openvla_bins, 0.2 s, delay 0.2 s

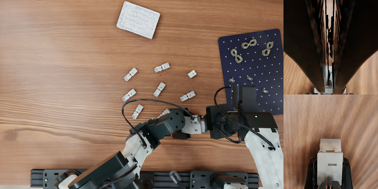R 208 86 847, -41 6 91, 12 99 -1, 5. L 189 89 878, 83 -8 56, 10 99 -1, 15. Camera 894, -1 0 -100

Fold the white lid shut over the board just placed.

126 129 137 127 128 128 11 129 128 121 128 131 129 104
